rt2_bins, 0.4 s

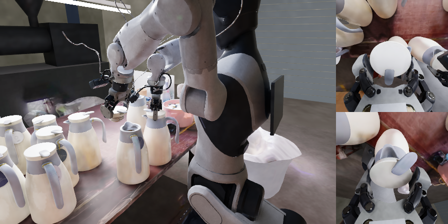R 294 104 229, 3 4 -100, 58 -82 -1, 99. L 344 297 295, 30 0 -95, -2 -100 0, 97. Camera -258 822 596, 52 -77 -36, -83 -56 0

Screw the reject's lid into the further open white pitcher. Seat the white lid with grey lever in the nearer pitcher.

0 127 128 127 128 128 128 12 128 128 128 128 128 128 143
